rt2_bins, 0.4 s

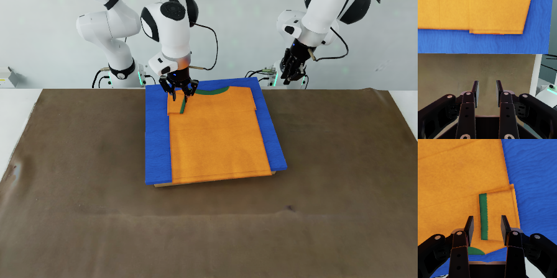R 334 -115 145, 1 0 -100, -19 -98 0, 41. L 296 273 206, 1 -16 -99, -99 -12 1, 29. Camera 1036 -40 884, -57 3 -82, 2 100 2

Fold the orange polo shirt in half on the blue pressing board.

0 128 129 127 128 128 128 133 128 128 128 128 128 128 173
